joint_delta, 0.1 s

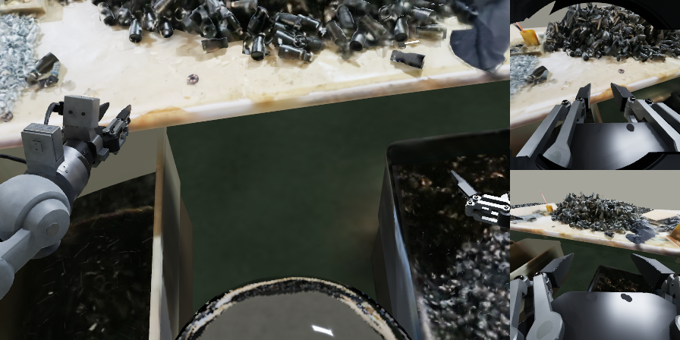R joints -98 62 72 135 37 -34 -27, 418 -319 103, 92 28 -28, 30 -95 1, 98. L joints -3 -20 46 -113 -86 16 -27, 616 230 73, 87 -26 -43, -29 -96 0, 39. Camera 0 0 854, 51 1 -86, -10 -99 -7

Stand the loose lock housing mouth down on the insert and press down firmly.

L521589504481533445594501
